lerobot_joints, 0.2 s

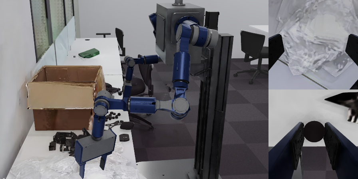R joints -115 63 91 -117 22 80 14, 313 -375 25, 18 0 -98, -4 -100 -1, 26. L joints -102 -54 104 -87 -49 80 50, 508 509 127, 15 -22 -96, -85 -53 -1, 86. Torso joints 646. Base. Camera 459 1604 867, -10 -93 -34, -99 11 0
{"right_j1.pos": -115.1, "right_j2.pos": 63.4, "right_j3.pos": 90.6, "right_j4.pos": -117.1, "right_j5.pos": 22.3, "right_j6.pos": 79.6, "right_j7.pos": 13.7, "right_grip.pos": 31, "left_j1.pos": -101.6, "left_j2.pos": -54.3, "left_j3.pos": 103.8, "left_j4.pos": -86.8, "left_j5.pos": -48.6, "left_j6.pos": 80.4, "left_j7.pos": 49.7, "left_grip.pos": 100, "t1.pos": 646.0, "forward.pos": 0.0, "left.pos": 0.0, "turn_left.pos": 0.0}

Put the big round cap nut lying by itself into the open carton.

{"right_j1.pos": -115.4, "right_j2.pos": 62.9, "right_j3.pos": 91.2, "right_j4.pos": -119.2, "right_j5.pos": 22.8, "right_j6.pos": 81.3, "right_j7.pos": 14.3, "right_grip.pos": 22, "left_j1.pos": -101.6, "left_j2.pos": -54.3, "left_j3.pos": 103.8, "left_j4.pos": -86.8, "left_j5.pos": -48.6, "left_j6.pos": 80.4, "left_j7.pos": 49.7, "left_grip.pos": 100, "t1.pos": 646.0, "forward.pos": -0.2, "left.pos": 0.0, "turn_left.pos": 0.0}
